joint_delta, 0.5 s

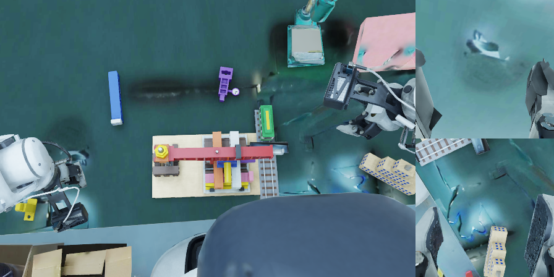R joints 33 -16 -7 -118 14 -19 78, 375 -229 400, 23 36 -90, 90 -44 6, 62. L joints -56 -37 86 -113 124 -28 28, 320 382 179, 1 0 -100, -30 95 0, 66. Camera 170 52 1050, 26 -2 -97, -7 -100 0

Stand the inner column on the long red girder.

R557497437500506496484501 L505517580558610626526501
